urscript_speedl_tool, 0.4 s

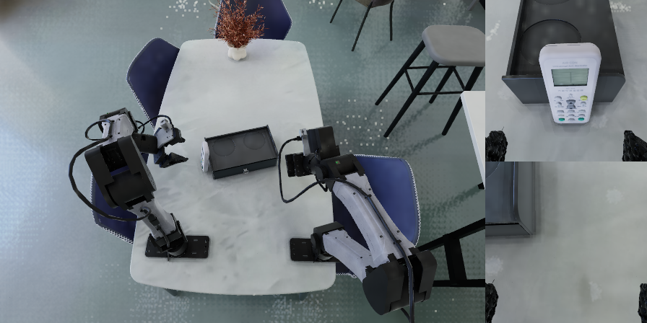R 182 723 420, -10 82 57, 98 0 19, 91. L -208 735 472, 77 60 21, 22 5 -97, 74. Camera 871, -1 87 50, 100 1 0

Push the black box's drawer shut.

speedl(in_tool([0.001, 0.018, -0.009, 0.00, 0.01, 0.00]), a=5) # right
rq_move(7) # right
speedl(in_tool([0.000, 0.001, 0.001, 0.01, 0.00, 0.00]), a=5) # left
rq_move(55) # left
